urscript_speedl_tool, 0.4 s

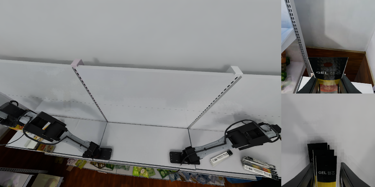R 793 848 217, 27 96 1, 3 0 -100, 32. L -883 634 294, -96 28 -1, -1 0 100, 24. Camera 882, 0 78 62, 100 0 0

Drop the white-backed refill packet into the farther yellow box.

speedl(in_tool([0.000, 0.000, 0.000, 0.00, 0.00, 0.00]), a=5) # right
rq_move(174) # right
speedl(in_tool([-0.001, -0.002, 0.000, 0.01, 0.01, 0.00]), a=5) # left
rq_move(220) # left
